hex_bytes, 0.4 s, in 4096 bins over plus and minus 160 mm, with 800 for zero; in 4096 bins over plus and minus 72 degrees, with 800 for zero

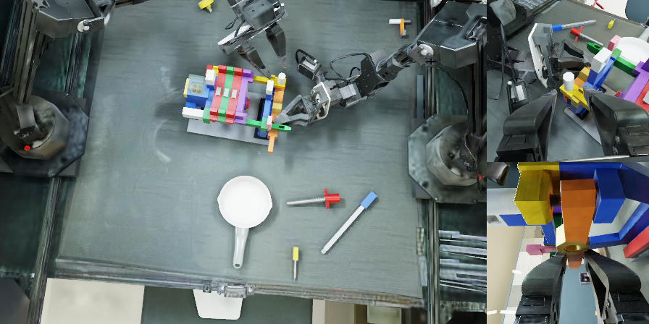R 77 941 311, -93 1 -37, 0 100 2, 18. L 68 885 410, 50 49 -72, -82 -1 -57, 31. Camera 1031, 0 97 23, 100 0 0

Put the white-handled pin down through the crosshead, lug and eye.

80C80D8087F68117FEFFF80380A774800800800807
